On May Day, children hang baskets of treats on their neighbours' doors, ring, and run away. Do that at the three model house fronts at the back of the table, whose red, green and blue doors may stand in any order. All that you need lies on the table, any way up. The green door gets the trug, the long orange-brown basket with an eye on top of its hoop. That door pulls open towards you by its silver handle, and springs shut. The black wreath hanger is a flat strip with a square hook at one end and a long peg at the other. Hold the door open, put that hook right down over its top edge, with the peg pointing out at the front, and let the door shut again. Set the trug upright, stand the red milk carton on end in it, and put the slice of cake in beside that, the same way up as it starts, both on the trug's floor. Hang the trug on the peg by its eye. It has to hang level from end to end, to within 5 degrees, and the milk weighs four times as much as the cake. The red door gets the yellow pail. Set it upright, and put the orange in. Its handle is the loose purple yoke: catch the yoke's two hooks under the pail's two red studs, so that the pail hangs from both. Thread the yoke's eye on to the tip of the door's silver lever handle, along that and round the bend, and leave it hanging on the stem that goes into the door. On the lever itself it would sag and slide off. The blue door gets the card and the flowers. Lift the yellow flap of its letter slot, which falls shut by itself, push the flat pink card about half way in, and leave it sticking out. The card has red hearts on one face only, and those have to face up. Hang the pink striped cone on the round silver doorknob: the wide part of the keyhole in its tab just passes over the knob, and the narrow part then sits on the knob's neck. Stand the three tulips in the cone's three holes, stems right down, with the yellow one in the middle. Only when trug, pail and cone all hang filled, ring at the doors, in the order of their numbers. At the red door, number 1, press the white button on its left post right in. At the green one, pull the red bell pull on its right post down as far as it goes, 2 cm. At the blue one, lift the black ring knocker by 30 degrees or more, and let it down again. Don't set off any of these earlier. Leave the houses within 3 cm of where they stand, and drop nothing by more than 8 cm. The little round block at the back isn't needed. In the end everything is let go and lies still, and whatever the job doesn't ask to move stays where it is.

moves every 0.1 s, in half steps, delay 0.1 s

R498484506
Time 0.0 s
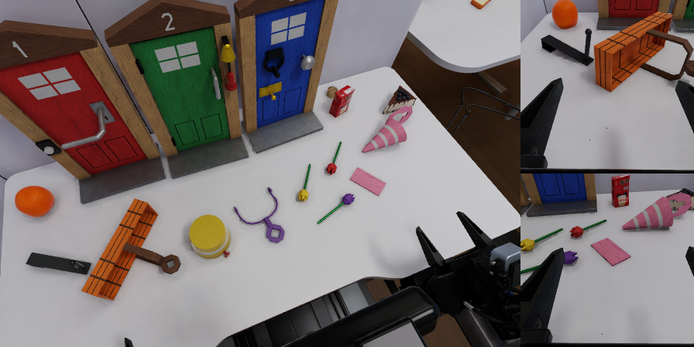C561 R588638301465502594594503535094 L432643243461506592592501539094

R497472512
R496470516
R494476515
R493464523
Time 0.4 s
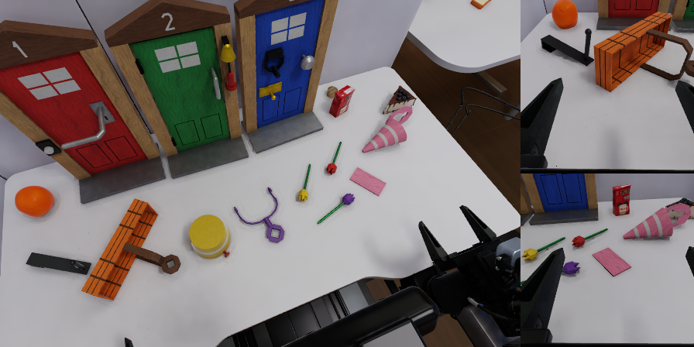C561 R587633302465500594594503535094 L432643243461506592592501539094

R492446531
R485452537
R482468538494498500500
R488488534493500497500
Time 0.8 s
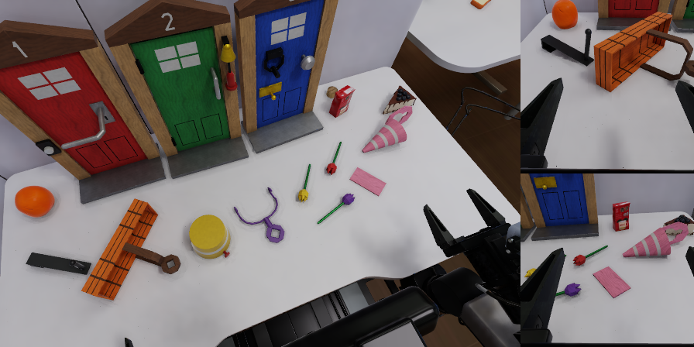C561 R585623307465499594594503535094 L432643243461506592592501539094

R489494526494498498500
R491500522
R493500523
R492496536
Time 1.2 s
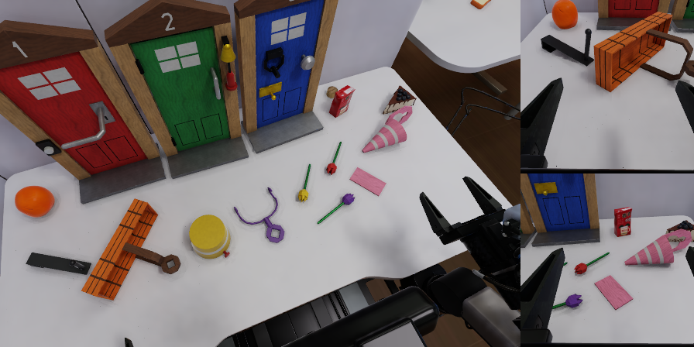C561 R583619311464500593593503536094 L432643243461506592592501539094

R496494548494506500500
R490490567491508501500
R480486576489504500500
R482510581474510507500
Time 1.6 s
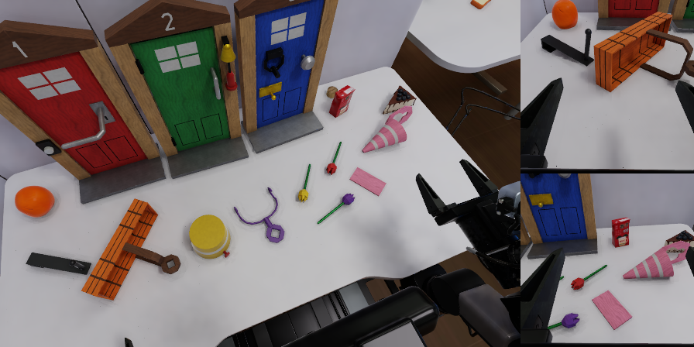C561 R581615320466499594594504534094 L432643243461506592592501539094

R494534579460518514500
R501558576447522519500
R512568576439530523500
R517572574437534522500
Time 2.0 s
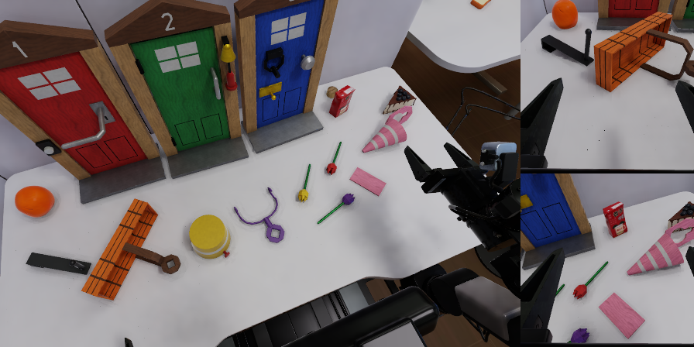C561 R580620333476520595595524519094 L432643243461506592592501539094

R517572574436532524500
R517572574436532524500
R522574574434534523500
R522574574434534525500
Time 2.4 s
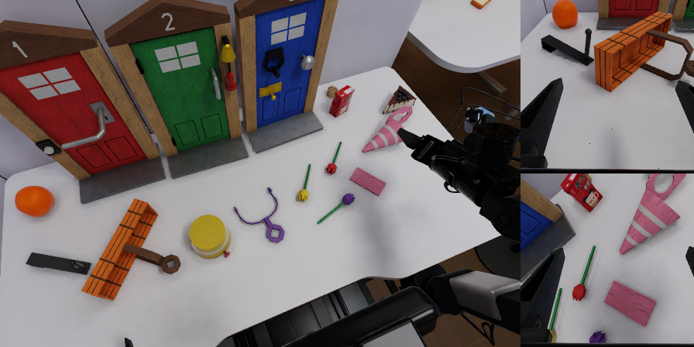C561 R584632348490558581587544480094 L432643243461506592592501539094

R522576574436534526500
R522578574434534525500
R523582572434534525500
R522576567439532523500
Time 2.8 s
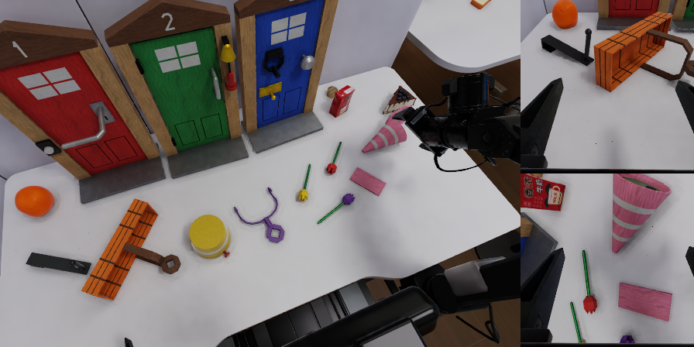C561 R586641359491581558572545448094 L432643243461506592592501539094

R522574563444528520500
R517562548457522515500
R515554536466516510500
R508536516478508506500
